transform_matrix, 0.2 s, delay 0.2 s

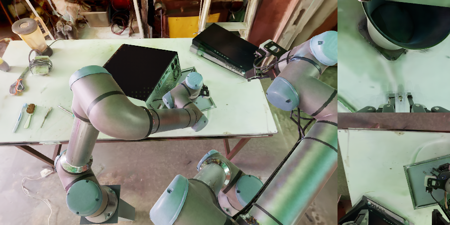R 373 -357 411, 47 3 -88, -3 100 2, 87. L 514 -140 24, 23 -5 -97, 85 -47 23, 18. Camera -107 9 995, 50 -2 -86, -3 -100 1
right matrix: -0.884 -0.027 0.466 0.373 -0.013 0.999 0.034 -0.357 -0.467 0.024 -0.884 0.411; gripper: 0.087
left matrix: 0.469 0.852 0.233 0.514 0.880 -0.472 -0.048 -0.140 0.069 0.227 -0.971 0.024; gripper: 0.018

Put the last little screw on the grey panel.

left matrix: 0.467 0.853 0.232 0.511 0.881 -0.470 -0.047 -0.152 0.069 0.227 -0.971 0.058; gripper: 0.062
